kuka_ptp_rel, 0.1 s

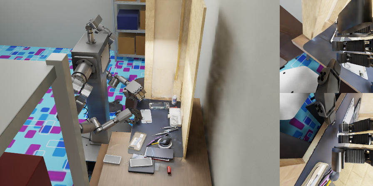R joints -122 90 -142 75 7 63 127, 308 -133 13, 52 17 -83, -85 4 -53, 22, tips -61 -75 130, -62 -101 125, -39 -118 124, -6 -90 64. L joints -55 -95 -72 100 -110 -34 -24, 315 77 46, 21 6 -98, 91 -37 18, 0, tips -58 100 108, -54 105 105, -24 109 102, -11 105 32. Camera 494 -1623 1291, -8 82 -56, 99 10 0

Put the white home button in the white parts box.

R: PTP_REL {A1 0.07, A2 -0.03, A3 0.02, A4 0.07, A5 0.03, A6 -0.02, A7 0.04}
R: GRIP(23.0)
